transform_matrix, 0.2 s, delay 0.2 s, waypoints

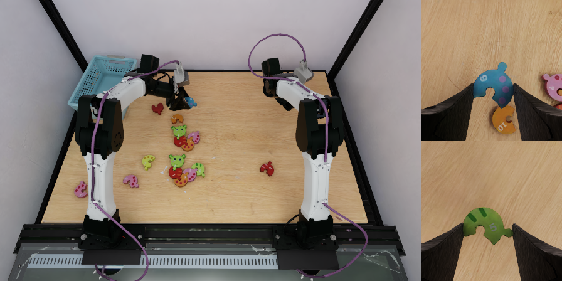R 524 -330 78, 41 -72 -57, -87 -49 -2, 61. L 495 87 100, 16 -86 -48, -99 -15 -7, 50. Camera -119 -3 849, 50 0 -86, 0 -100 0
right matrix: 0.263 -0.874 0.408 0.524 -0.502 -0.485 -0.716 -0.330 0.824 -0.017 -0.566 0.078; gripper: 0.061
left matrix: 0.014 -0.987 0.161 0.495 -0.486 -0.147 -0.862 0.087 0.874 -0.066 -0.481 0.100; gripper: 0.050

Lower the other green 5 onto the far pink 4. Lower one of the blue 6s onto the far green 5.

right matrix: 0.301 -0.833 0.464 0.508 -0.521 -0.551 -0.652 -0.266 0.799 -0.045 -0.600 0.112; gripper: 0.049
left matrix: 0.006 -0.976 0.219 0.463 -0.485 -0.195 -0.852 0.136 0.874 -0.101 -0.475 0.125; gripper: 0.037
